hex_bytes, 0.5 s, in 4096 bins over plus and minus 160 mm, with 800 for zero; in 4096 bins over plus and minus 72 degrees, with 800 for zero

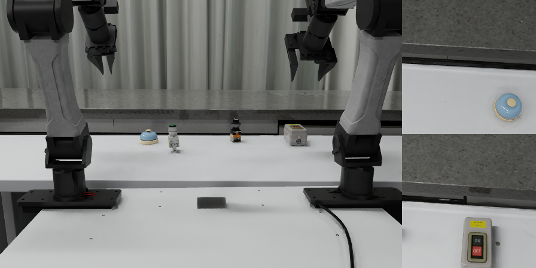R 295 88 1079, -5 66 75, 100 0 7, 74. L -265 65 1078, 1 66 75, 100 -3 2, 21. Camera 307, 0 23 97, 100 1 0

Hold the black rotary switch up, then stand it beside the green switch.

6EF2F4AF18D1A2678E0007E1A9E7AA7AE6DA5C0949
